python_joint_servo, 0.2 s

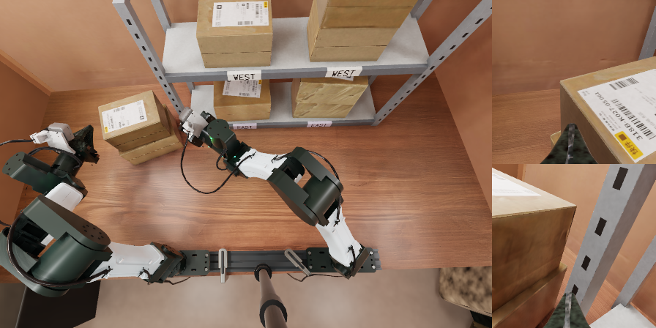R joints 48 132 79 47 -3 -17, 428 216 165, 65 76 -7, 74 -61 27, 0. L joints 51 101 49 30 60 17, 370 478 210, 97 -17 -17, -17 -98 2, 0. Camera 50 10 786, 33 3 -94, -2 -100 -4
right.servo_j([0.833, 2.312, 1.379, 0.829, -0.045, -0.292])
right.gripper.move(0.000)
left.servo_j([0.894, 1.755, 0.851, 0.520, 1.045, 0.291])
left.gripper.move(0.000)

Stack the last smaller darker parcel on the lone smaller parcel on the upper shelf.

right.servo_j([0.839, 2.314, 1.398, 0.822, -0.051, -0.285])
left.servo_j([0.893, 1.767, 0.855, 0.537, 1.065, 0.278])
